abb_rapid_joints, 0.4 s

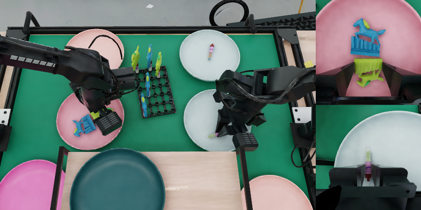R joints -14 81 31 -21 -22 161, 1 -196 20, -28 40 -87, 95 20 -22, 10. L joints 14 110 71 -58 3 -23, 59 165 18, -9 13 -99, 81 59 0, 54. Camera -220 -14 749, 39 -1 -92, -1 -100 0
T_ROB_R: MoveAbsJ [-14.0,80.5,31.2,-21.3,-22.1,160.5], vmax, fine, tool0;
T_ROB_R: g_MoveTo 9.5;
T_ROB_L: MoveAbsJ [13.7,110.4,70.7,-58.2,3.1,-22.6], vmax, fine, tool0;
T_ROB_L: g_MoveTo 53.6;

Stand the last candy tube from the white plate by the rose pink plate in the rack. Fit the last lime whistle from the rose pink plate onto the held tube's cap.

T_ROB_R: MoveAbsJ [-14.0,77.4,33.8,-28.1,-20.5,156.8], vmax, fine, tool0;
T_ROB_R: g_MoveTo 0.0;
T_ROB_L: MoveAbsJ [13.7,107.3,72.3,-60.7,2.9,-21.7], vmax, fine, tool0;
T_ROB_L: g_MoveTo 13.2;
